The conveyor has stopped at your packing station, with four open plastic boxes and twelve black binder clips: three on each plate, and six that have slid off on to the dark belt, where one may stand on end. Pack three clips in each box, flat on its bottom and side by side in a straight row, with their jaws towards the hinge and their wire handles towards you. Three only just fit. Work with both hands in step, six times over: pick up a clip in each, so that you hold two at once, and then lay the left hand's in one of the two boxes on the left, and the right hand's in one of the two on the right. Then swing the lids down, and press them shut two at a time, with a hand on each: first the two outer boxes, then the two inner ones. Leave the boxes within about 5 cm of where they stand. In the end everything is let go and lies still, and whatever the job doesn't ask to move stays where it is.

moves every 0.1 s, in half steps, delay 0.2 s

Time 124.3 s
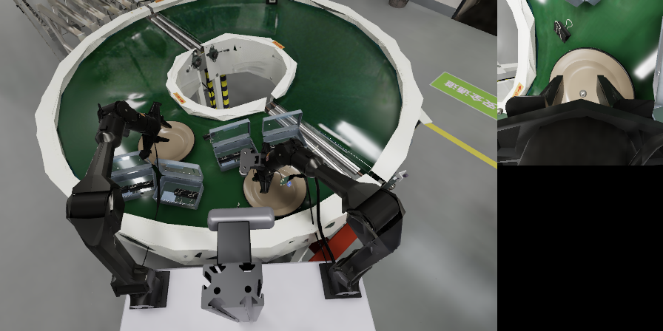C558 R501692363461589524495524403038 L427677397527587542486546413038

R491528442498468500500 L554504550493478470500
R490528452496476500500 L546498538495482474500
R490530448498472500500 L548504538493480472500
R489532441498470500500 L552508542491478468500
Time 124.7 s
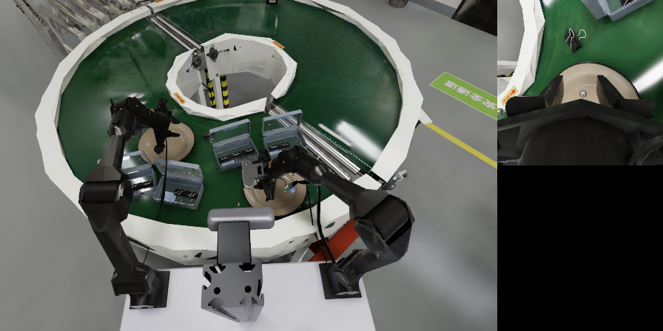C558 R501693356458588521512528405038 L433682405532586540502542409038

R487538433500462498500 L554518549488476461500
R485542433500462498500 L554526545486476461500
R488536449496474500500 L543508528491484470500
R486536457494478500500 L539500520493486474500
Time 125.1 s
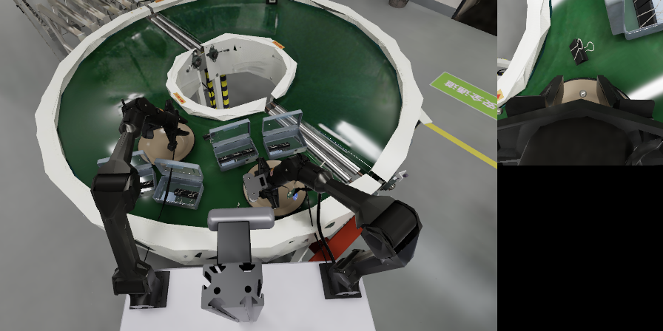C558 R500695349455588518529533410038 L438690413539584538519533408038

R484538461494480500500 L537492516495488474500
R484540463492482500500 L537492516495488474500
R486538465492484500500 L534488512497490476500
R487536467490488500500 L530482507499492480500
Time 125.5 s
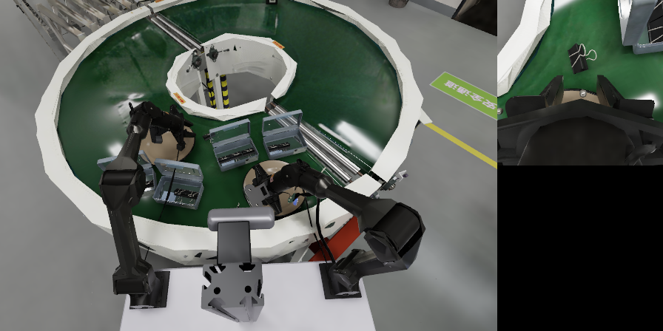C558 R499697345453587515542537417038 L442698417545582536531523408038

R487536469490492500500 L528476505501494482500
R487536471488492499500 L526474501499494482500
R487536473488494499500 L526476499499494484500
R489536473486494497500 L524478497499494484500
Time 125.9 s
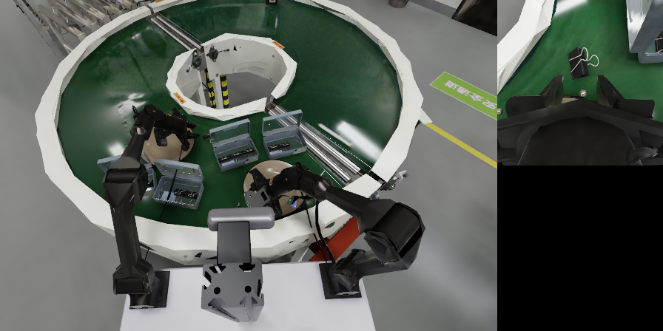C558 R498698343452587513548539422038 L444702419549580536536519409038

R489538473486494497500 L524476497499496484500
R491540474486496497500 L524474497499496484500
R491538474486498497500 L522468497499498486500
R493538476484500497500 L520464495501498488500
